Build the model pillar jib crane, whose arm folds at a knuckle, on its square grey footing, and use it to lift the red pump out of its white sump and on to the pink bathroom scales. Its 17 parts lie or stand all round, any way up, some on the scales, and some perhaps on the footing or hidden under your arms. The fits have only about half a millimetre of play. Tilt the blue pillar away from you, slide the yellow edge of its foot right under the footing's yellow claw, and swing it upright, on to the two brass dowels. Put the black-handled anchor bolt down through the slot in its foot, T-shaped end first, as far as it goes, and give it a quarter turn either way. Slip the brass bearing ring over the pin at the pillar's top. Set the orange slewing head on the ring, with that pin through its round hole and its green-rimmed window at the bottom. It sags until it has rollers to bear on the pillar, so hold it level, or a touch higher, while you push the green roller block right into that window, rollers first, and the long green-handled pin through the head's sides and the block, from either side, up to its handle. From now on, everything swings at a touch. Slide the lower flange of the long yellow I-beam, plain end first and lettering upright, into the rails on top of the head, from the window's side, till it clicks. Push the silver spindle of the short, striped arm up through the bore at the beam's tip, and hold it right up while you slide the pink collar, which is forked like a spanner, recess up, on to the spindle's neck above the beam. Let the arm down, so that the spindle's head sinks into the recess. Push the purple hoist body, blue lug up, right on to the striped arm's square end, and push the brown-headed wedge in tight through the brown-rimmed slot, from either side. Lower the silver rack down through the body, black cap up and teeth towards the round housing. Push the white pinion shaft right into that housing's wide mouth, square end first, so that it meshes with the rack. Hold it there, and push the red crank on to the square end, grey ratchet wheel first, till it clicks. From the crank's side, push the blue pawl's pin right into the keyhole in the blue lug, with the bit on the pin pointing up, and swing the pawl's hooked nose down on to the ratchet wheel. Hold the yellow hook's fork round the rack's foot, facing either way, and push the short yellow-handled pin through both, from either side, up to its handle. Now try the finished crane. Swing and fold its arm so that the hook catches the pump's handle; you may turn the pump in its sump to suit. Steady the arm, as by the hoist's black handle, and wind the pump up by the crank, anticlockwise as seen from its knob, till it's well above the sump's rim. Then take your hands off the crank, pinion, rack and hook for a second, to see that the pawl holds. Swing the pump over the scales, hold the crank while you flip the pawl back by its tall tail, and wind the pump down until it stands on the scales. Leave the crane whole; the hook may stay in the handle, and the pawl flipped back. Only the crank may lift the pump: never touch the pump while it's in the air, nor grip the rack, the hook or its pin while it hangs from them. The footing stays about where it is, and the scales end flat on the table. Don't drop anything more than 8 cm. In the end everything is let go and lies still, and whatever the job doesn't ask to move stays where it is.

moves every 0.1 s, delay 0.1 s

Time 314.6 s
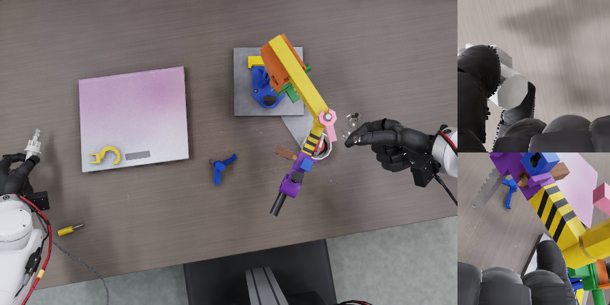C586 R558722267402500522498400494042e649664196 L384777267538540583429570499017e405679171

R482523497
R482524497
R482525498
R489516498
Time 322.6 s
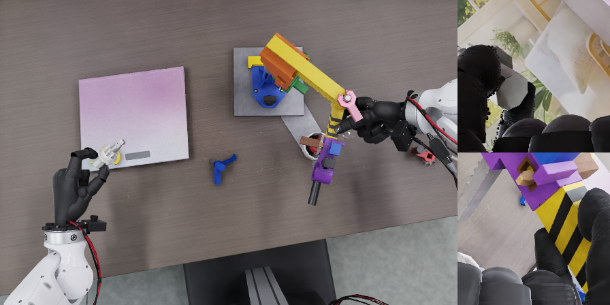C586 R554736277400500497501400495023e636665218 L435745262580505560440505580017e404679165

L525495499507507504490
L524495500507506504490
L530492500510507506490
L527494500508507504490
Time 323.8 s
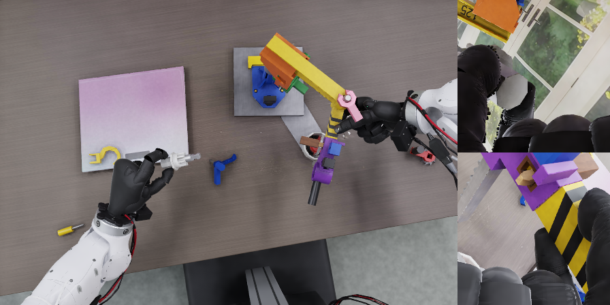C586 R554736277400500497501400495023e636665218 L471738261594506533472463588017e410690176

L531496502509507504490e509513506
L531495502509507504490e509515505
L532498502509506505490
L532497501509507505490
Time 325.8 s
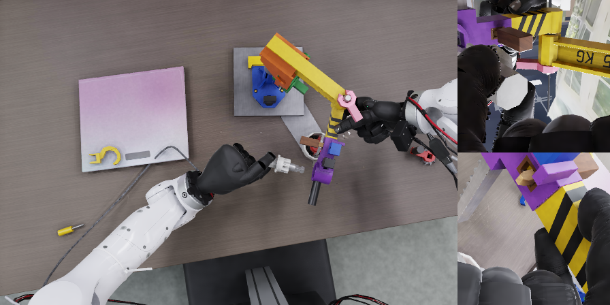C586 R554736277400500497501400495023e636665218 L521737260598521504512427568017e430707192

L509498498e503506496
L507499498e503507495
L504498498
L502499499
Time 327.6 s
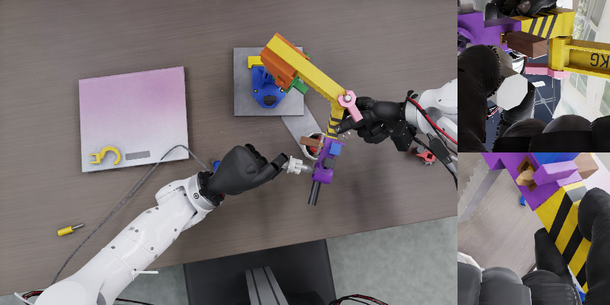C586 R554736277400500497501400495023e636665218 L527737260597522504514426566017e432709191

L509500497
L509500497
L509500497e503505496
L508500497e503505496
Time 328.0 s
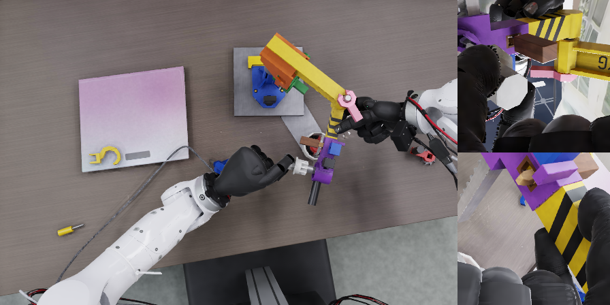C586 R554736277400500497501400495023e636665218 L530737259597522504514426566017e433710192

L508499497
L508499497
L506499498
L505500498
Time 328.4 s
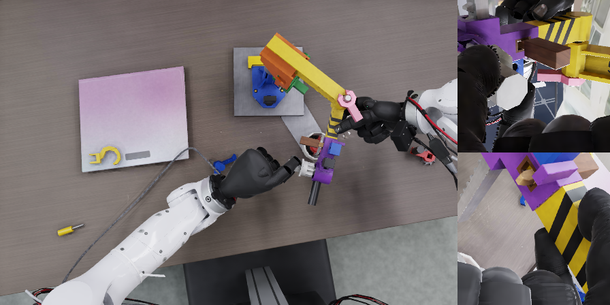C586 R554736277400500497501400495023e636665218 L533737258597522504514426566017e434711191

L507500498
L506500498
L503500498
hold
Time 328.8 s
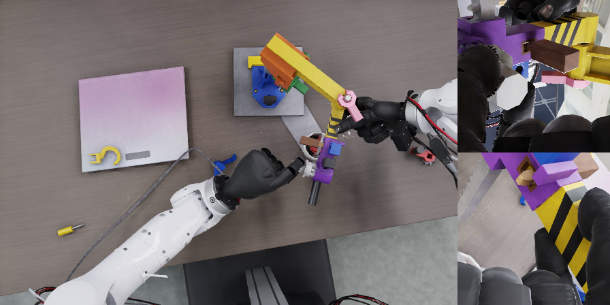C586 R554736277400500497501400495023e636665218 L535737258597522504514426566017e435712191

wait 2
L503500499
L506500498
L508499497
L508499497
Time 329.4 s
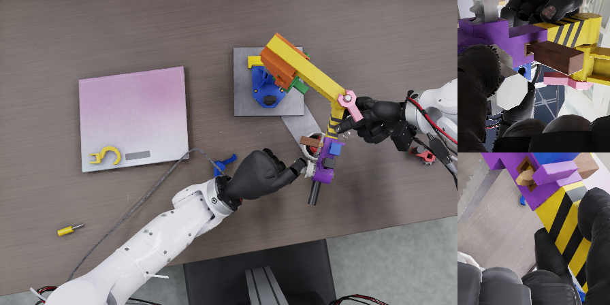C586 R554736277400500497501400495023e636665218 L536737258597522504514426566017e436712191

L507500498500501499490
L506500498
L503500499
hold
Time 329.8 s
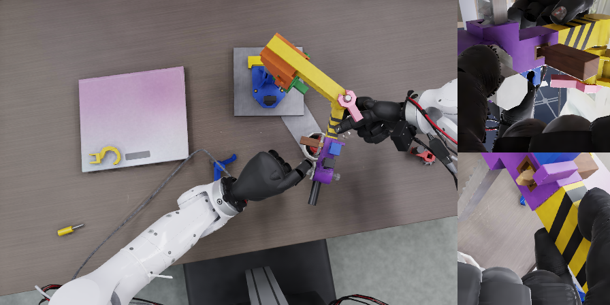C586 R554736277400500497501400495023e636665218 L538737257598521504514426566017e437713192

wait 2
R500500500500500500514
R500500500500500500508
R500500500500500500505
hold
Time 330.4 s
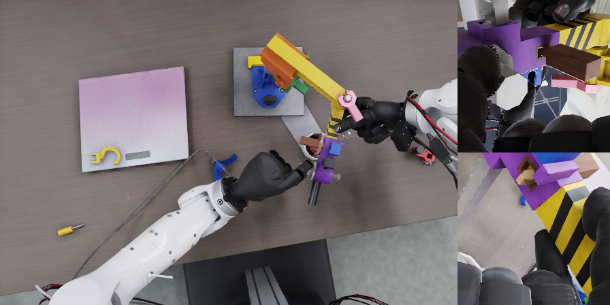C586 R554736277400500497501400495026e636665218 L539737257598521504514426566017e437713192

hold
hold
R500500500500500500519
R500500500500500500519
R500500500500500500509
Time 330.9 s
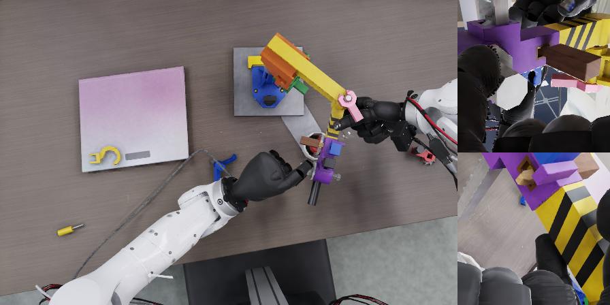C586 R554736277400500497501400495039e636665218 L539737257598521504514426566017e437713192

hold
hold
hold
R511500501
R523500501
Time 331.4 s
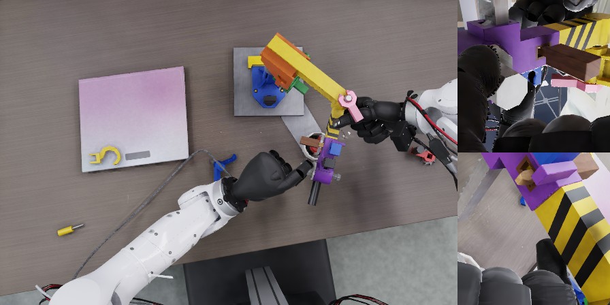C586 R555736277400499496501400495044e637665217 L539737257598521504514426566017e437713192

R534501503
R538501502501500498500
R538500502
R531500501507499494500
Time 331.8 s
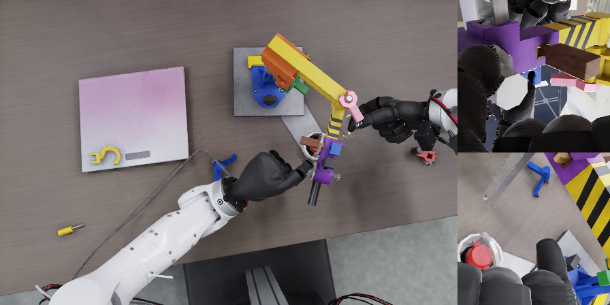C586 R566736277400500496500400494044e639664214 L539737257598521504514426566017e437713192

R526501499513497490500
R521500496514495490500
R520502496514495489500
R520505496514496489500
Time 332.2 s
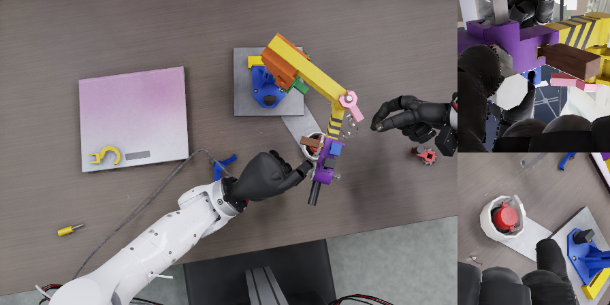C586 R577737276402516491487404477044e643663207 L539737257598521504514426566017e437713192

R519506496514496490500
R520509495513496489505
R519511495513495489505
R519512495514495490500
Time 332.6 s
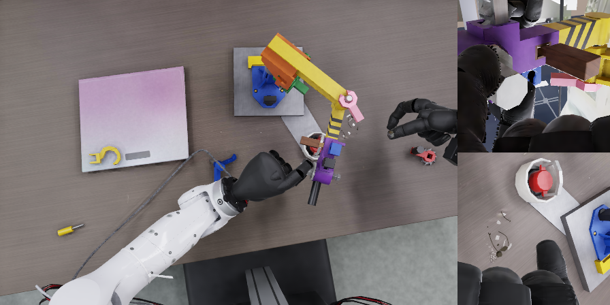C586 R585740275407534490473414456047e647663199 L539737257598521504514426566017e437713192

R519514494514496489500
R519517494513496489500
R518518494513495490500
R520521493513495489500
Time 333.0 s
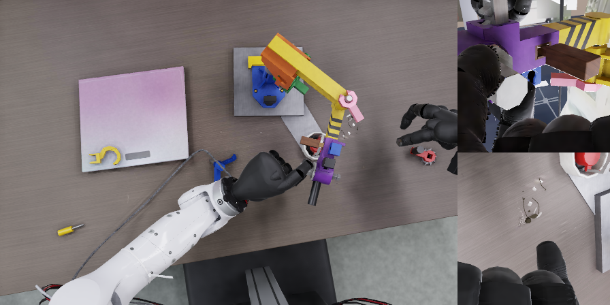C586 R594747274416553493464433435048e650665191 L539737257598521504514426566017e437713192

R520524491512496489500
R519526491512496489500
R519528491512495489500
R519530491512495489500
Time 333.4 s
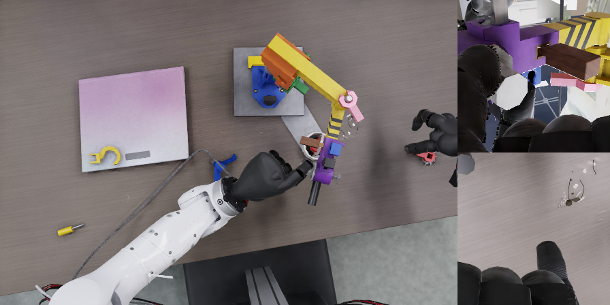C586 R601755273425566499459452422048e651666186 L539737257598521504514426566017e437713192

R520532491512496489500
R520534490512496489500
R520535490511495489500
R513525491506497493500
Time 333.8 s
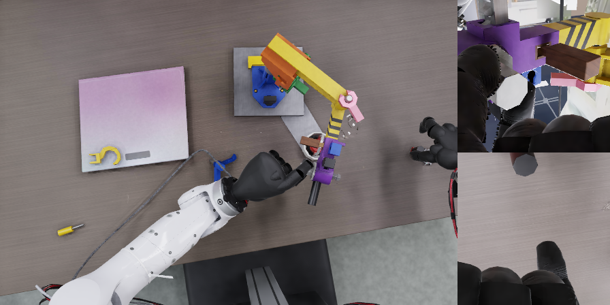C586 R609766272436577509459477412048e651667186 L539737257598521504514426566017e437713192

R511522492504498494500
R512521496507498494500
R513523493506497494500
R511520493504498494500
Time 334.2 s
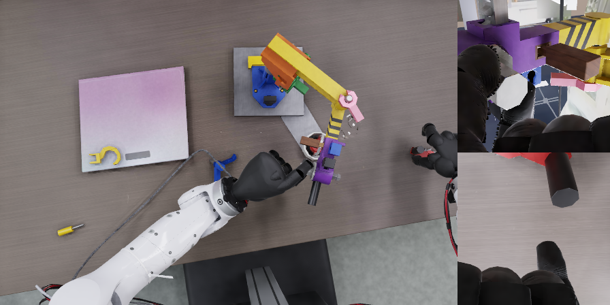C586 R613774270442580515461490408048e650668190 L539737257598521504514426566017e437713192

R506512495501499496500
R505510496501499498500e499506501
R506510498502499498500e499507502
R506511497502500497500
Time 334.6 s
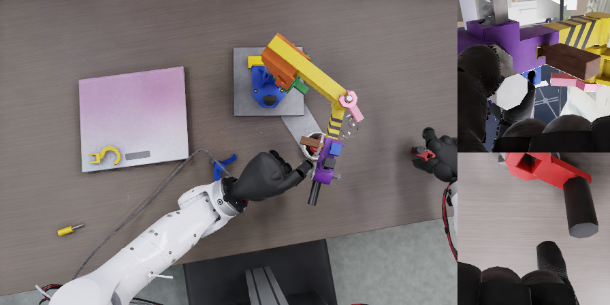C586 R615778269446582517463495407048e649669193 L539737257598521504514426566017e437713192

R504509498502499497500
R504508498
R506508497502500498500
R505508497502500498500
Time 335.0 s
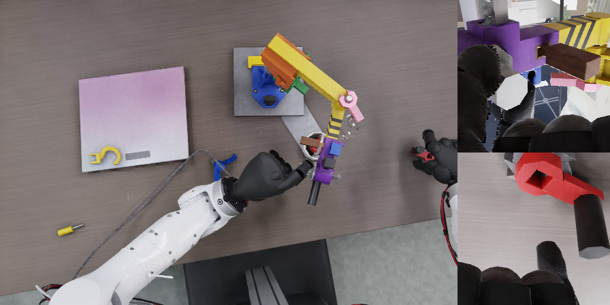C586 R617781269448583520464499407048e649671195 L539737257598521504514426566017e437713192

R503506497
R503503498
R503502499
R502502499
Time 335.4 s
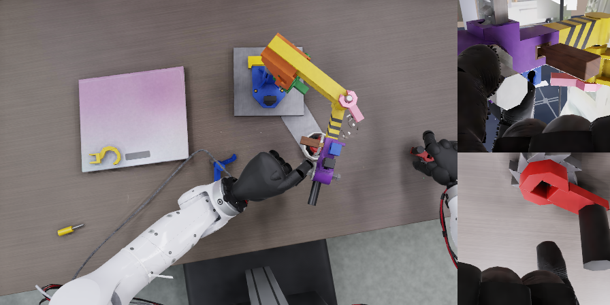C586 R617783269449583521464501407048e648672197 L539737257598521504514426566017e437713192

R502501499
R502501498
R502501499
hold
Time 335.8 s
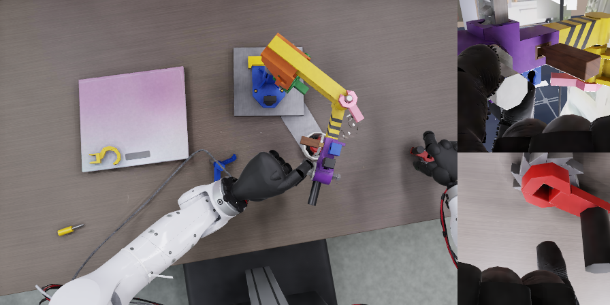C586 R618783268449584520464501407048e648672197 L539737257598521504514426566017e437713192

hold
hold
hold
R495507500500499500481
R491514501500499500481
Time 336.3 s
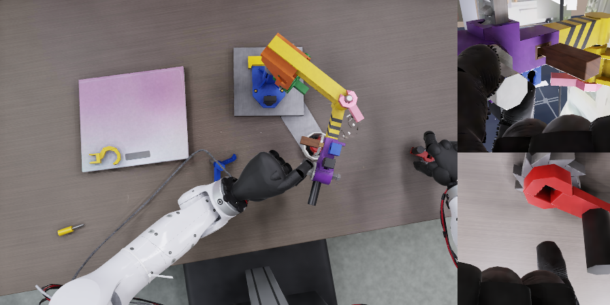C586 R618783268449584521464501407044e648672197 L539737257598521504514426566017e437713192

R490515500499499500494
R492512501
R496506502500500500491
R498502501500500500491
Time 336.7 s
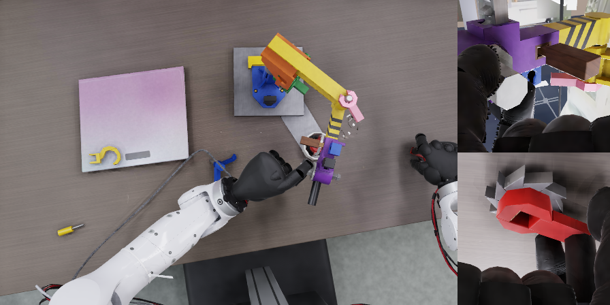C586 R615788269449584519465500407028e645675202 L539737257598521504514426566017e437713192

R500500501500500500493
hold
hold
hold
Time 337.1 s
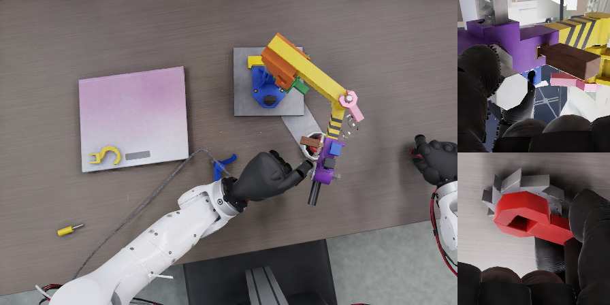C586 R615789269449584520464500407018e645675202 L539737257598521504514426566017e437713192

hold
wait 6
R500500500500500500484
R500500500500500500484
R500500500500500500491
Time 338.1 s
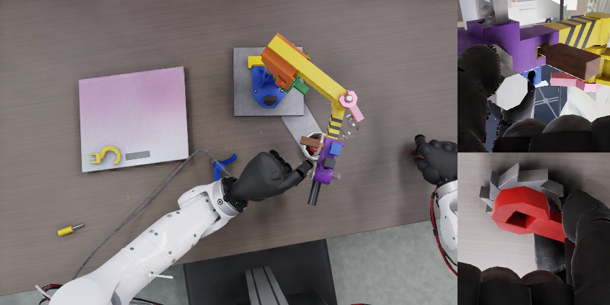C586 R614789269449584519464500407012e645675202 L539737257598521504514426566017e437713192

R500500500500500500491
R500500500500500500491
R500497500
R500494500
R500488501
R500483501
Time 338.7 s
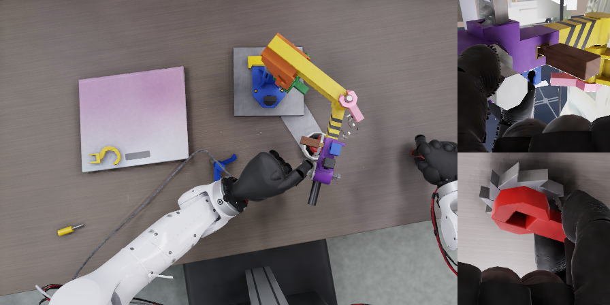C586 R614787269449584519465500406012e646674201 L539737257598521504514426566017e437713192

R500478501
R500475501
R501484502
R500493502
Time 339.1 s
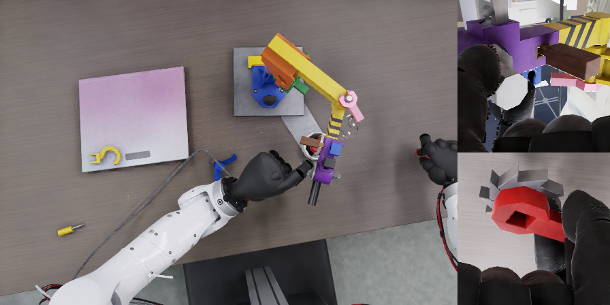C586 R614780269449584519465500406012e649671195 L539737257598521504514426566017e437713192

hold
hold
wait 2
R495495499496505503491
R490491497491511507491
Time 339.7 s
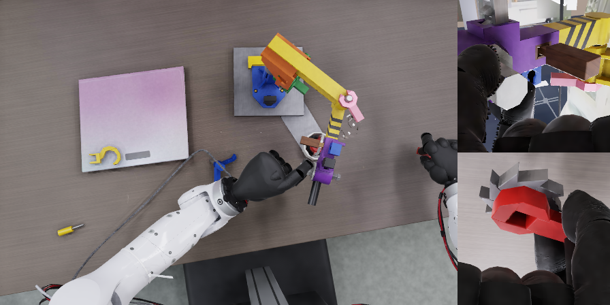C586 R614779268449584519463498407012e649670194 L539737257598521504514426566017e437713192

R485487499490513510491
R485487500491513510491
R486487499491512510491
R485487498490512510491
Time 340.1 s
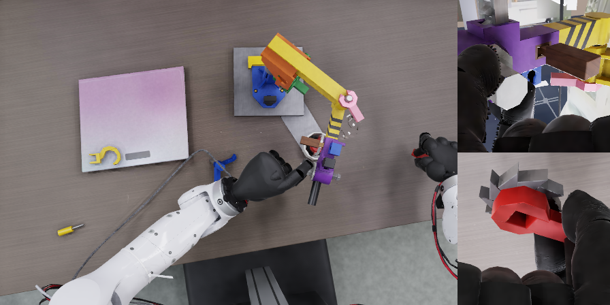C586 R609775267441579517448479417012e650668192 L539737257598521504514426566017e437713192

R486487499490513509491
R485487500491513509491
R486488499491512510491
R486488499490512510491
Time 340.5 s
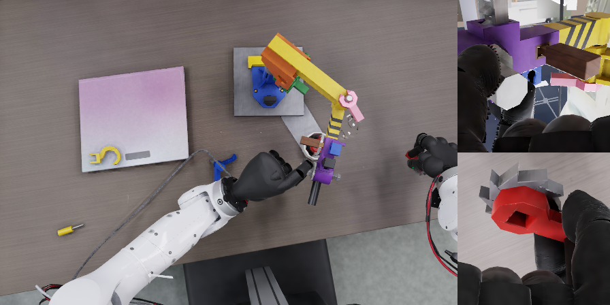C586 R604771265434573517438459433012e650667191 L539737257598521504514426566017e437713192

R487488499490513509491
R486487500491512509491
R485488499491512509492
R486488499490513509492
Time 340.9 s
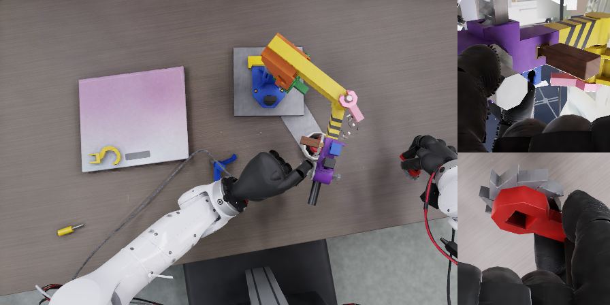C586 R599767264428566520434441454012e650667191 L539737257598521504514426566017e437713192

R486488499490512509492
R487488500491512509492
R488488500491513509492
R488489500491513509492
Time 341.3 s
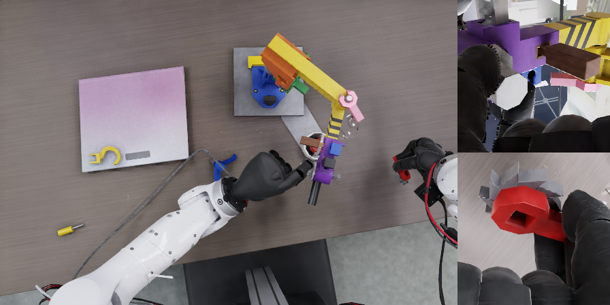C586 R593763262423559524436427477012e650666193 L539737257598521504514426566017e437713192

R488489500490512509492
R488489499490512509492
R489489500491513508492
R489490499490513508492
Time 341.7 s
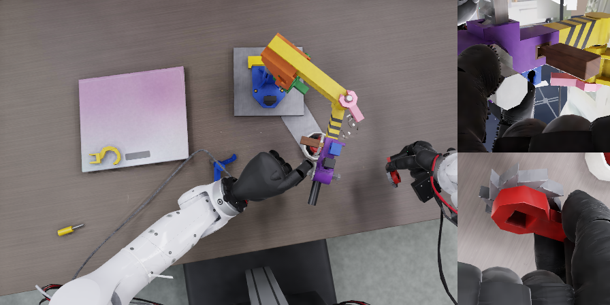C586 R588758261420552530445416500012e649666194 L539737257598521504514426566017e437713192

R489490500490512509492
R489489500491513509492
R489490499490513508492
R488490498490512508492
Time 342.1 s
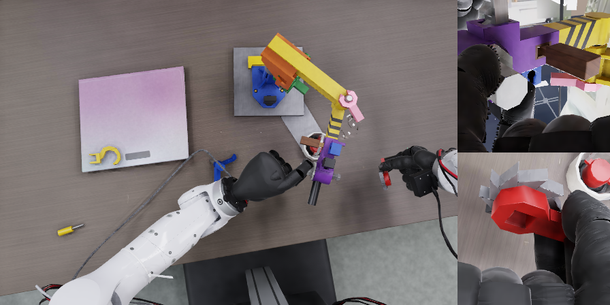C586 R582754259420547538459412523012e649666195 L539737257598521504514426566017e437713192

R489490499490512508492
R489490499490513509492
R489490499490513509492
R489491498490513509492
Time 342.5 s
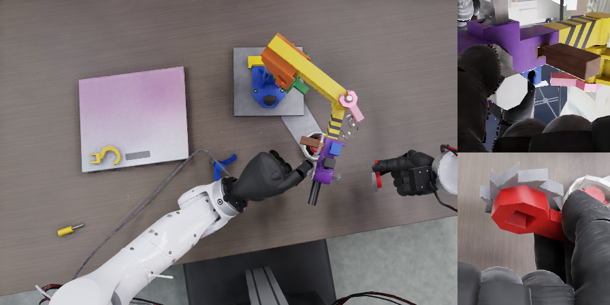C586 R577750258422543546478413543012e649666195 L539737257598521504514426566017e437713192

R489491498490513508492
R490491497490513508492
R489492496490513509492
R489492495489513509492
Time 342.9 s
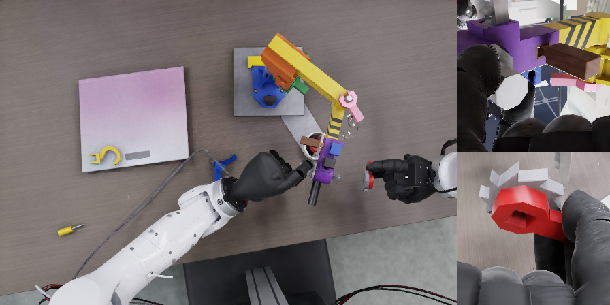C586 R572745257426540554499419558012e649666195 L539737257598521504514426566017e437713192

R488494496491510507492
R488497498494507504492
R489498499495505503492
R491499498496503502492
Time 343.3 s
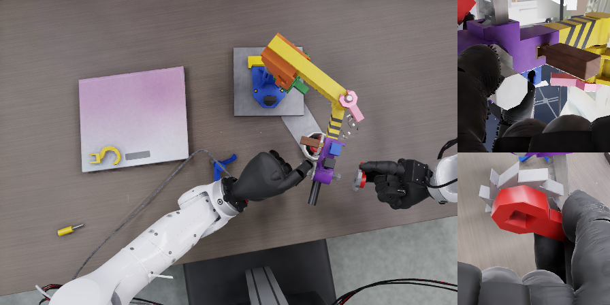C586 R567742257430539560515426566012e649666195 L539737257598521504514426566017e437713192

R493501499
R493501499
R493501500
R492501500
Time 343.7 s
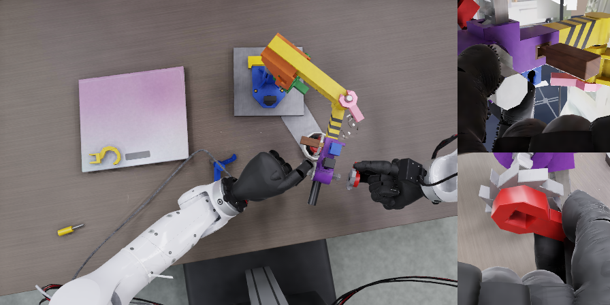C586 R564742257431539561518428567012e649666196 L539737257598521504514426566017e437713192

R493501500
R496501499
R498501499
hold
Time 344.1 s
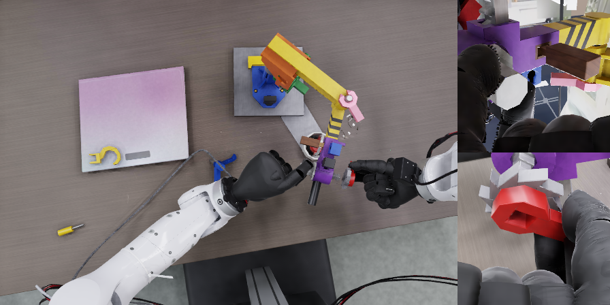C586 R562742257431539561518428567012e648666198 L539737257598521504514426566017e437713192

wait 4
R499502499
R498503499498500500492
R497502500
R497501501
R496501501
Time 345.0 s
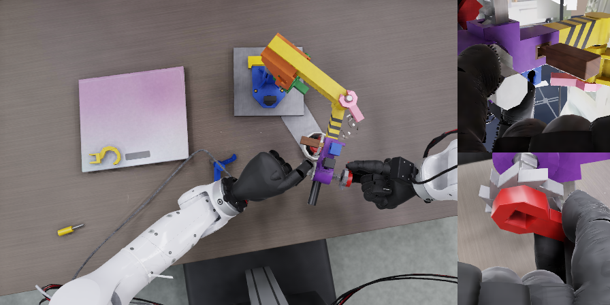C586 R560743257431540560518429568012e647666200 L539737257598521504514426566017e437713192

R496501501
R496500501
R497500501
R496500501
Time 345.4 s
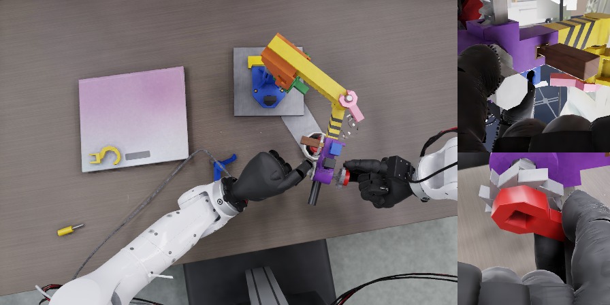C586 R559743258431541560518429568012e647666201 L539737257598521504514426566017e437713192

R495500501
R494500501
R494500501
R494500501
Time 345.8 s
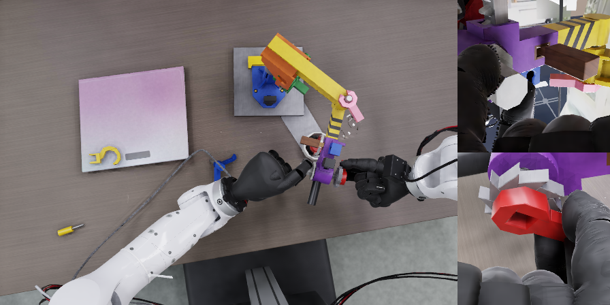C586 R557743258431541560518429568012e646666202 L539737257598521504514426566017e437713192

R494500501
R494500501
R494500501
R495499501
